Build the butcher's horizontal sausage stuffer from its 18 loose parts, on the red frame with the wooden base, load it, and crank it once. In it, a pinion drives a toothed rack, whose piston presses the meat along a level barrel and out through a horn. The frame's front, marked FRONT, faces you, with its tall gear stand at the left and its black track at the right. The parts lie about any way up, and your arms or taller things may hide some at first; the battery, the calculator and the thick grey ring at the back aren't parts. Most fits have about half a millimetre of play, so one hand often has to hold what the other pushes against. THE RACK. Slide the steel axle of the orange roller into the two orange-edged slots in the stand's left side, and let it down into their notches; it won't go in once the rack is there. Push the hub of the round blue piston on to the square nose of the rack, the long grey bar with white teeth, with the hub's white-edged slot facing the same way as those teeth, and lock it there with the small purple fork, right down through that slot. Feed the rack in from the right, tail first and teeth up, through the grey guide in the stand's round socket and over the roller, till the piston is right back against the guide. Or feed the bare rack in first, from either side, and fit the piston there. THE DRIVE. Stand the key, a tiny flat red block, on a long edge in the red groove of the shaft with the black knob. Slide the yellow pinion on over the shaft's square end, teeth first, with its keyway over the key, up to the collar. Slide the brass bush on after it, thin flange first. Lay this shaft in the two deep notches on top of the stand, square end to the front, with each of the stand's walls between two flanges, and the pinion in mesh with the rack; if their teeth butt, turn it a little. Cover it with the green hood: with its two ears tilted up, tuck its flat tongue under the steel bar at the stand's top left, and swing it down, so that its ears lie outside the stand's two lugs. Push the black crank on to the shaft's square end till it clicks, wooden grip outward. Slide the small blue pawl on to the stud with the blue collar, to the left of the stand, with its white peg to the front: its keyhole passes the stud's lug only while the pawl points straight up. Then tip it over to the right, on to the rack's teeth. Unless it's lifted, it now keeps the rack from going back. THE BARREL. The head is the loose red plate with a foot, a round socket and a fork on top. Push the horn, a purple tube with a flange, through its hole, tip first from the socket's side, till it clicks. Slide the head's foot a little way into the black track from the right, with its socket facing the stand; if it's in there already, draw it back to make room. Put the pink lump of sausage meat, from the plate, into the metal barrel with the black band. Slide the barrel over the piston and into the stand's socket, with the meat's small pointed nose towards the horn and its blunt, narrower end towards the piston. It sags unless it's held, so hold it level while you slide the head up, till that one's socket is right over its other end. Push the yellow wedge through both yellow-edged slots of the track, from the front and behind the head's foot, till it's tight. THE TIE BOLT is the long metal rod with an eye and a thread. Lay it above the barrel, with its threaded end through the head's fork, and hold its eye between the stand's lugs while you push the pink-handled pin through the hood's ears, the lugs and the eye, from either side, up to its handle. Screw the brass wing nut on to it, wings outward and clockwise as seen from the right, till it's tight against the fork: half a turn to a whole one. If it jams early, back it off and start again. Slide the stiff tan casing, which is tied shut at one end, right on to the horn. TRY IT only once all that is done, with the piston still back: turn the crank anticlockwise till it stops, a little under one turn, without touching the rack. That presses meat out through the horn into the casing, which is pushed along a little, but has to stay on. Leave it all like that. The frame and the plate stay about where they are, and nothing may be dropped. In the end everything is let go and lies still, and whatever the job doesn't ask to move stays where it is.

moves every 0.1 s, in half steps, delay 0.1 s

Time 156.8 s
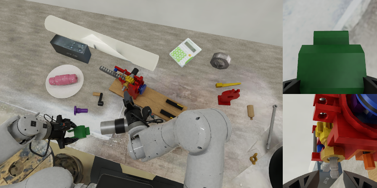C567 R480705338471520594515597483026e538622279 L421734301546588513525501403060e367630232

R527486463487498564508 L484432575533510530490
R529486463486498567505 L480430595541514538490
R529486465483498565507e602550488 L490426603543518538490
R526488468482496565505e604554481 L494426602540520534490
